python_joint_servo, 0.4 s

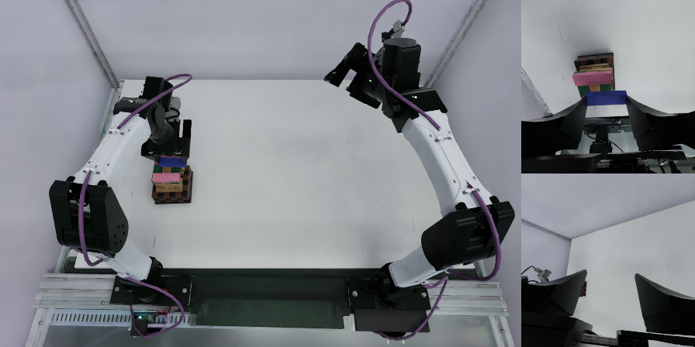R joints 12 89 91 -29 -6 34, 444 -175 327, 84 28 -46, 0 -85 -53, 92. L joints -7 91 80 -59 -3 -7, 326 270 163, 32 0 -95, 1 -100 0, 73. Camera -157 15 945, 49 1 -87, 2 -100 -1
right.servo_j([0.216, 1.545, 1.590, -0.506, -0.096, 0.587])
right.gripper.move(0.092)
left.servo_j([-0.127, 1.589, 1.398, -1.034, -0.046, -0.124])
left.gripper.move(0.073)

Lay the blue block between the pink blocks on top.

left.servo_j([-0.063, 1.539, 1.317, -0.980, -0.037, -0.097])
left.gripper.move(0.060)
